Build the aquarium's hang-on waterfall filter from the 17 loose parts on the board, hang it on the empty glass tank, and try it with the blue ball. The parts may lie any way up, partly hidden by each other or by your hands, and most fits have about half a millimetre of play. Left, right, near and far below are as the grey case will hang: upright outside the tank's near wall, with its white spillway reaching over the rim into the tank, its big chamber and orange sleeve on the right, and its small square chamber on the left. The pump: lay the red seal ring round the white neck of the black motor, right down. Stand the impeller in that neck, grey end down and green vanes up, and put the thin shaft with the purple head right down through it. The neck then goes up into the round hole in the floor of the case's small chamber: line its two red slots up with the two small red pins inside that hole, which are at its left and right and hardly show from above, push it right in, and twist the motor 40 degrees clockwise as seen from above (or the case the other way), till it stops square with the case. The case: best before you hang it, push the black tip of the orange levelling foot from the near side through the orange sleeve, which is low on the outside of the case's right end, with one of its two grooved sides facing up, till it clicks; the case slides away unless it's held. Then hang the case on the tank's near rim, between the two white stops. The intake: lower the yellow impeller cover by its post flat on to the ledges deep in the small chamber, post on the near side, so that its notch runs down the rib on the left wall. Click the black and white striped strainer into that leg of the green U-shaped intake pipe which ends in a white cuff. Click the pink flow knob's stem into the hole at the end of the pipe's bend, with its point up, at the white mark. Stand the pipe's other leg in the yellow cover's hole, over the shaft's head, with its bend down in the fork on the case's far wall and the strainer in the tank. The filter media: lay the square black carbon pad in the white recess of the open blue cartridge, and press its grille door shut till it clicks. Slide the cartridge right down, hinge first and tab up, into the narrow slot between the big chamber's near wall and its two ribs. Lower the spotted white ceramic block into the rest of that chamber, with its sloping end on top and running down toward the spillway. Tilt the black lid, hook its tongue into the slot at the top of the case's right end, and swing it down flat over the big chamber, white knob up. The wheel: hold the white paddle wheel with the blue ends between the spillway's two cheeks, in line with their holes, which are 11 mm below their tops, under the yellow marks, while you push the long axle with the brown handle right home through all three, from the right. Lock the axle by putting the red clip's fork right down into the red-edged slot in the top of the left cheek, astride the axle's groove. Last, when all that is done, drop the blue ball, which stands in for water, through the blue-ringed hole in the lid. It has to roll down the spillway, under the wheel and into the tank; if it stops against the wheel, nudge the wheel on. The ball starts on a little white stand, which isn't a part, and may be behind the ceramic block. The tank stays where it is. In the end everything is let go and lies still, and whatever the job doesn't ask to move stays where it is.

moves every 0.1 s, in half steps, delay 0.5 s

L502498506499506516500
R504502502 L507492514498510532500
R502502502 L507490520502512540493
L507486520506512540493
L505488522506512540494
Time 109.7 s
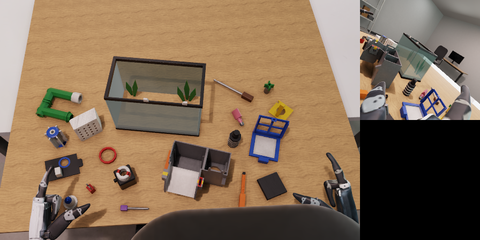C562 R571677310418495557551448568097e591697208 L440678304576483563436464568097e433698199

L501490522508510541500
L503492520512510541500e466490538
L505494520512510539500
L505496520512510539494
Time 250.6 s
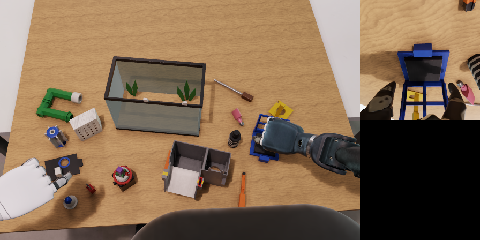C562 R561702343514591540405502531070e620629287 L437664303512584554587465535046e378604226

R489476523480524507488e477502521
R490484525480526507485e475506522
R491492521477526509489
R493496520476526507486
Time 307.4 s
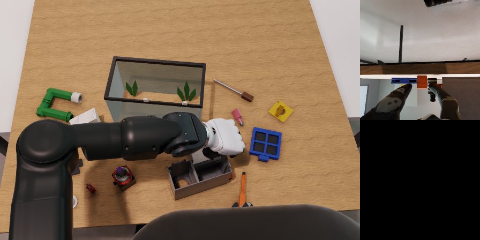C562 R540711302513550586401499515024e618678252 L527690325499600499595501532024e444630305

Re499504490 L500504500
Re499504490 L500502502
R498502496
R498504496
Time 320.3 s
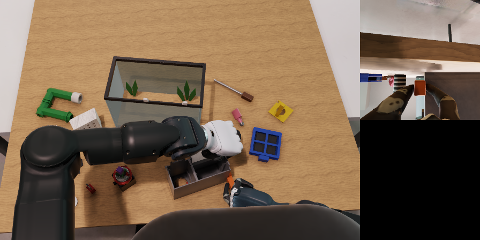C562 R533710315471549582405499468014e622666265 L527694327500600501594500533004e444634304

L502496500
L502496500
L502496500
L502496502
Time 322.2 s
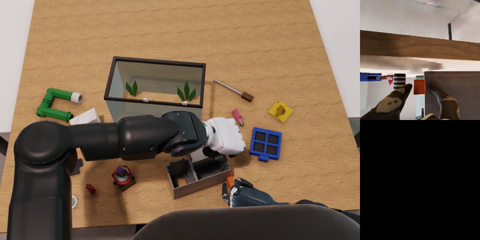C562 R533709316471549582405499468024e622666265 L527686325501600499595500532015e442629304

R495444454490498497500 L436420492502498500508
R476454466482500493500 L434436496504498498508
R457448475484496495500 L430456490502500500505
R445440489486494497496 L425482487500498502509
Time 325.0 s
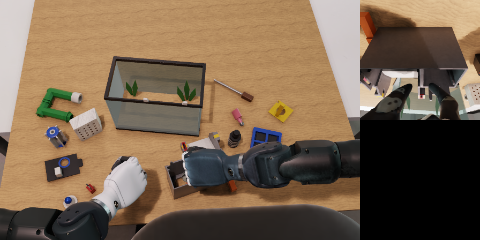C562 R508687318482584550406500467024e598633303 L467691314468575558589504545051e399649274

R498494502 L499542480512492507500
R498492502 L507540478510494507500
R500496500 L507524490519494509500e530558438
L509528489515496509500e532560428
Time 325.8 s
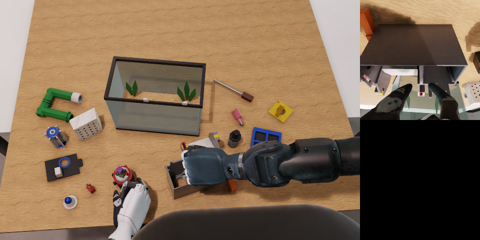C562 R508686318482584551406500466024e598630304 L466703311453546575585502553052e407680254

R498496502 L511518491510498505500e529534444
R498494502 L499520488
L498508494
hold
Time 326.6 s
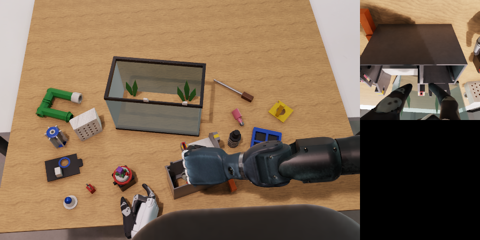C562 R508686318481584551406499467023e597628304 L469708309446529579583500556052e416693237

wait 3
R498514504
R498526508502502498500
R498530508
R496526502
R496522504
R496520504
R496520502
R496518502
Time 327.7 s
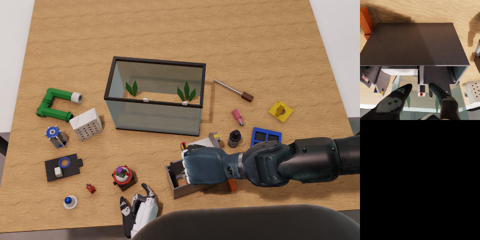C562 R508687319481584552406500467023e597629304 L469708309446529579583500556052e416693237

R496518504
R498514502
R498510500
R498506498
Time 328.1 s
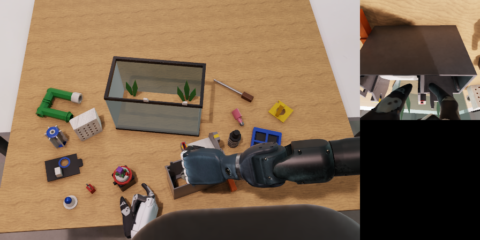C562 R507691320482584552406500467023e596632304 L469708309446529579583500556052e416693237

R498504498
R498504498
R498504500
R498504498
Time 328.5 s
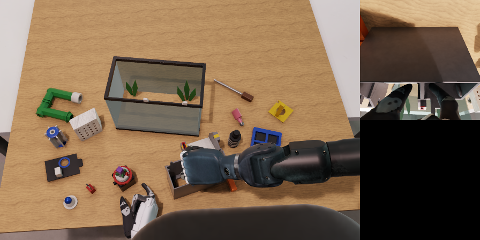C562 R507693321482584552405500467023e596633304 L469708309446529579583500556053e416693237

hold
hold
R500502500500498500477
R500502500500498500477
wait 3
R500472502
R500444504
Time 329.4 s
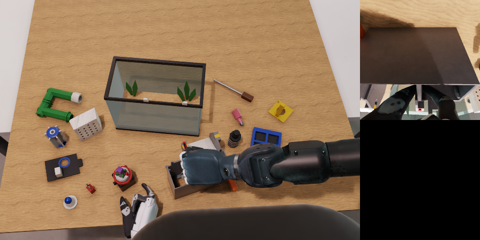C562 R507694321481584551406500467005e595633304 L469708309446529579583500556053e416693237

R498426506
R493414510506500504498
R497442510506500502498
R500472508506500502498
R500488504
R498492500
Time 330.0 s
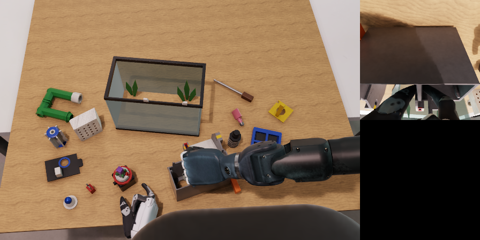C562 R508691320483586549406500467006e596631304 L469708309446529579583500556053e416693237

R498492500
R498492502
R498492500
R498492502
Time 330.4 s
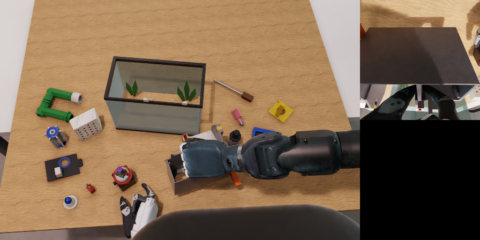C562 R507682321482584550406499467006e597625304 L469708309446529579583500556053e416693237

R498492502
R498492502
R500492502
R498492502
R498492502
R498492502
R498492502
R498492502
R498492502
R498494500
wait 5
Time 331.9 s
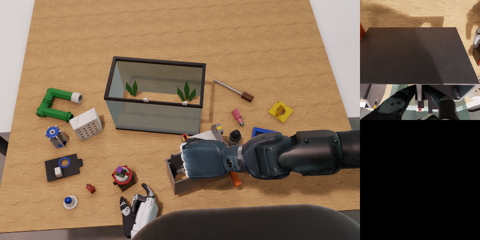C562 R507682321481584551406499467006e597625304 L469708309446529579583500556053e416693237

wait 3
R472470500500510500498
R446442499498518500498
R418422491500516502498
R411424487502514500498
R411446489502516500498
R409464488502516502498e394508524
R427484486500510500498e415526515
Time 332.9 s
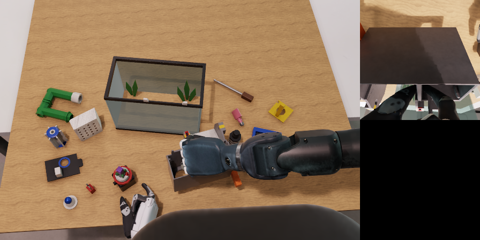C562 R506679322487585551403500475006e594623305 L469708309446529579583500556053e416693237

R433502484498510500498
R441512486496512500498
R443508486498510500498e430540504
R451502487500506500498e440542500
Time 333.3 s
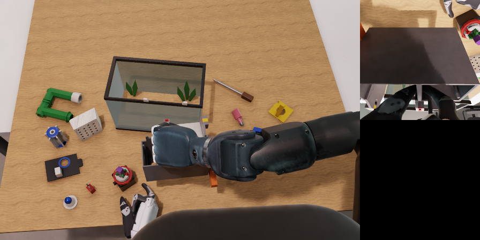C562 R492666322495584553400500491006e579618310 L469708309446529579583500556053e416693237

R463512484
R475520486496502498498
R478516495
R480514497498504498498e474534496
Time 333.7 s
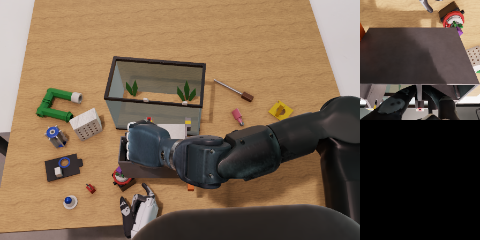C562 R481664322501584554400500502006e565621312 L469708309446529579583500556053e416693237

R482514495e474538494
R481518491498502500498
R483520491498502500498
R484514493
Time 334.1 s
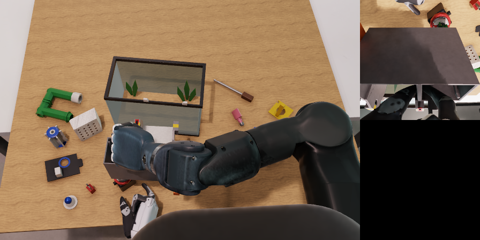C562 R475665321503585553400500505006e557626312 L469708309446529579583500556053e416693237

R490510495
R496508498e492516498
R498506498e494516498
R498508496
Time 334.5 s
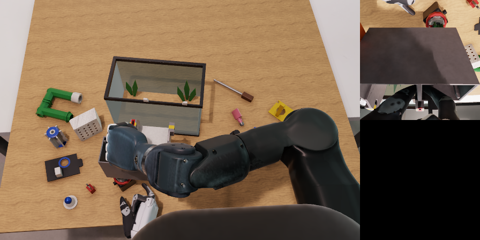C562 R472666321505585553400500509006e553630312 L469708309446529579583500556053e416693237

R498508496
R498504498
R498504498
R498502498
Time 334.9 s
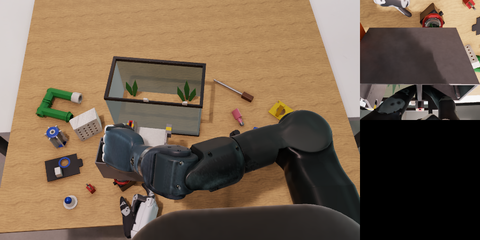C562 R471667321504585553400499510006e551632311 L469708309446529579583500556053e416693237

hold
hold
hold
hold
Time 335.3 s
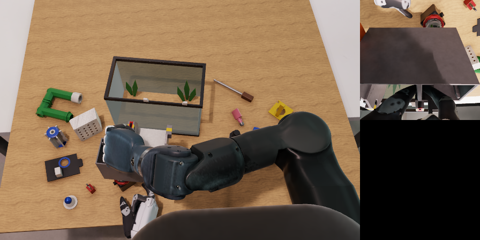C562 R471667320505585553400499510006e551633311 L469708309446529579583500556053e416693237

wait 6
R500506500
R500512498502500498498
R500516496
R500518494e496528496
R500518496502500500498e496532494
R500522494
R500522494
R500518498
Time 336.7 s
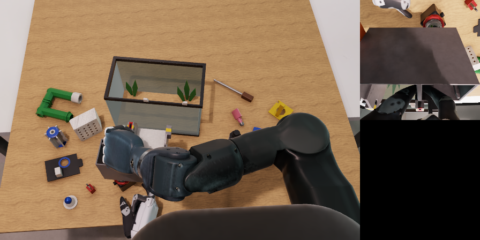C562 R471669320505584554400500509006e551634311 L469708309446529579583500556053e416693237

R500518500
R498514500e498528494
R498514498e496530492
R498518494
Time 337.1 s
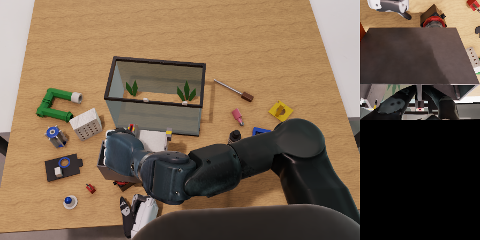C562 R471671320505584555401500510006e551638310 L469708309446529579583500556053e416693237

R502522494
R500514498
R500508498
hold
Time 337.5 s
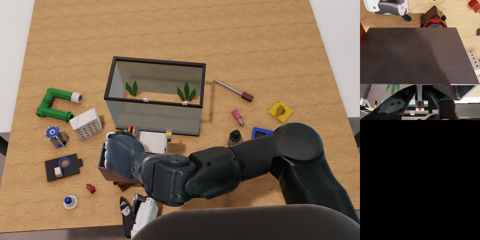C562 R471673321505583555400499509006e551641310 L469708309446529579583500556053e416693237

hold
hold
hold
hold
